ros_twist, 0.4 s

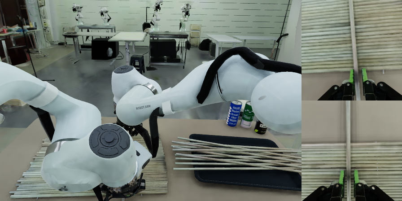R 577 85 29, 18 2 -98, 7 -100 0, 18. L 311 64 24, 39 3 -92, 6 -100 0, 18. Camera -89 -15 554, 89 0 -45, 1 -100 2

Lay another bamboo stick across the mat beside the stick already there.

right_twist: {linear: {x: 0.001, y: 0.000, z: 0.000}, angular: {x: 0.00, y: 0.00, z: 0.00}}
right_gripper: {position: 0.017}
left_twist: {linear: {x: 0.002, y: -0.001, z: 0.000}, angular: {x: 0.00, y: 0.00, z: -0.01}}
left_gripper: {position: 0.017}
